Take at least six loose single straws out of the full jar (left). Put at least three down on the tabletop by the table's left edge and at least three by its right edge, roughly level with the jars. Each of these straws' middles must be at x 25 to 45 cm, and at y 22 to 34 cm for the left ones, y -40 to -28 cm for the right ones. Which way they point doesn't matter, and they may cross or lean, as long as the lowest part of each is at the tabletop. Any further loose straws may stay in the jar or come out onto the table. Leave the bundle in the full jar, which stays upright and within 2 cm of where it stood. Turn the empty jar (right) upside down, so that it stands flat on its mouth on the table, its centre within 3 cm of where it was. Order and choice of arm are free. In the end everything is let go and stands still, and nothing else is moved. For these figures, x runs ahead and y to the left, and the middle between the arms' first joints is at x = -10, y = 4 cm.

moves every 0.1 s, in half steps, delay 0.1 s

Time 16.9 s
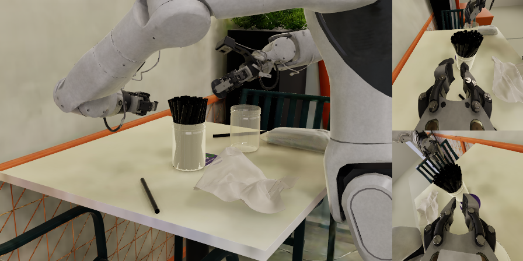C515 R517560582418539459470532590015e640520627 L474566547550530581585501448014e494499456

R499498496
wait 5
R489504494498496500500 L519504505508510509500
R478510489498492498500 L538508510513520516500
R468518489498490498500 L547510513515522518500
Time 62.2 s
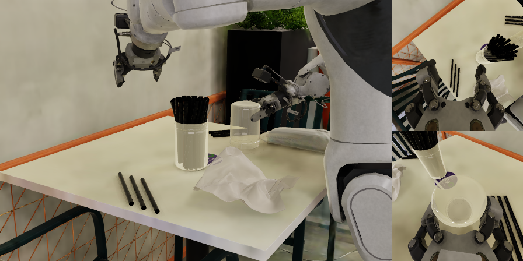C515 R539586603409536481479498598104e654509627 L463549535475573563593499538085e506492418

R502514498
R502508498
R500504498
hold
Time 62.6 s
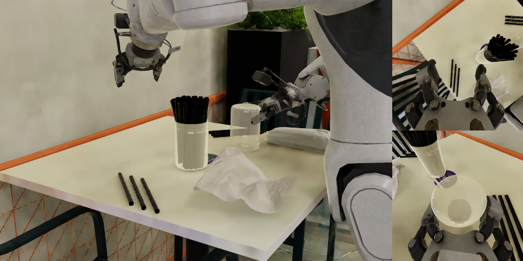C515 R540588603409536481479498598104e654510627 L463549535475573563593499538085e506492418

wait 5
R500500500502500500518
R500500500502500500518
R500500498500500500515
hold
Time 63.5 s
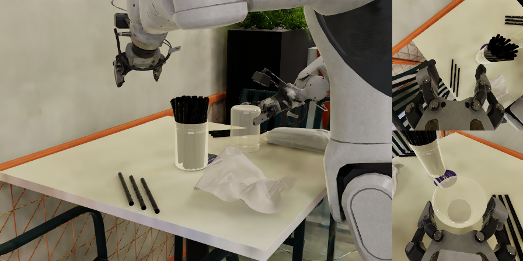C515 R540588603409537481479497598119e654511627 L463549535475573563593499538085e506492418

hold
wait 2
R521490505
R542480511
R566470519
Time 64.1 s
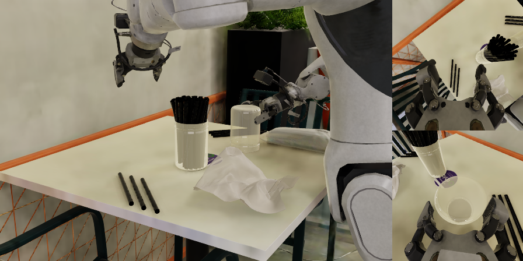C515 R542587603409536481479497598120e655508627 L463549535475573563593499538085e506492418

R579460521
R570440521
R558426517
R547414513
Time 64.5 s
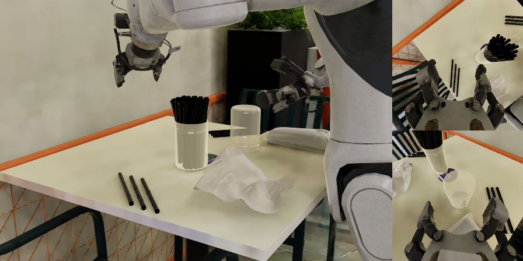C515 R556577607409537481479498598120e664494625 L463549535475573563593499538085e506492418

R541408516
R522444511
R505480505
hold
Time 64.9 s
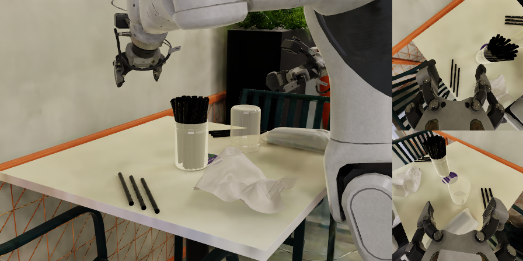C515 R562564609409537481479497598120e670480621 L463549535475573563593499538085e506492418

hold
hold
hold
hold
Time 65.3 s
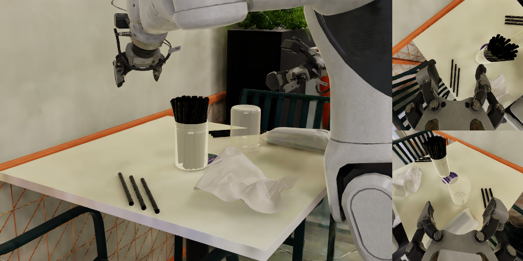C515 R562564608409537481479498598120e670480621 L463549535475573563593499538085e506492418

hold
hold
hold
hold
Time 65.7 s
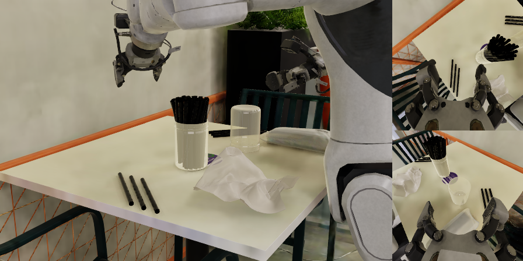C515 R562564609409537481479497598120e670480621 L463549535475573563593499538085e506492418

hold
hold
hold
hold
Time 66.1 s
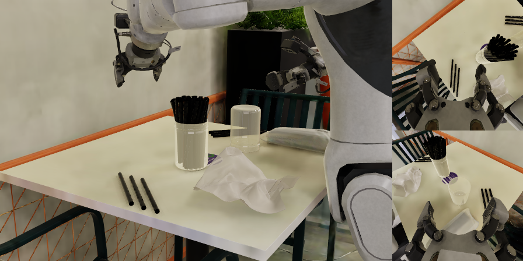C515 R562564609409537481479497598120e670480621 L463549535475573563593499538085e506492418

done
